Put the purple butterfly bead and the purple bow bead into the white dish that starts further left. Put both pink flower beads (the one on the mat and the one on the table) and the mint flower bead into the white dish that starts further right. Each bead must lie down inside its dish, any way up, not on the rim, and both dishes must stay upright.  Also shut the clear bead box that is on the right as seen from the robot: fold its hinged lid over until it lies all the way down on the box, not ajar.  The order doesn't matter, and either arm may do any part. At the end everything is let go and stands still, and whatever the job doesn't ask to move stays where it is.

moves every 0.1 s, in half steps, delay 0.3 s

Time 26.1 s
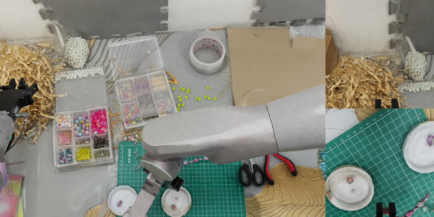C566 R507706298496600501412496548008e583613306 L424676348492550586600500510013e413651215

R513510491
R504502498
hold
hold
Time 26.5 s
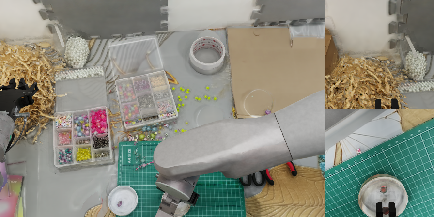C566 R514709291500600500409500542008e585611306 L424676348492550586600500510013e413651215

R504508504
R505518510
R504520508
R502518502
R500510500500502500516
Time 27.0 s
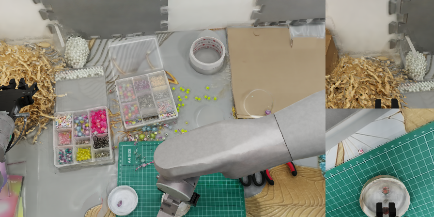C566 R514710292500600500409500541008e585611306 L424676348492550586600500510013e413651215

R500504498500502500516
R500500500500500502512
hold
hold
